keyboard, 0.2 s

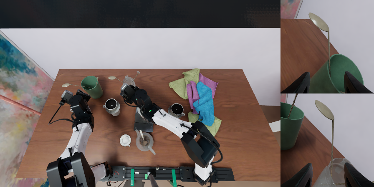R -97 627 374, -63 20 75, 64 -40 65, 37. L -376 629 337, -54 28 79, 61 -52 60, 39. Camera 848, -1 88 47, 100 1 0

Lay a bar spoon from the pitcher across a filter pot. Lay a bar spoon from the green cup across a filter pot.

R> s1 L> d1 x1
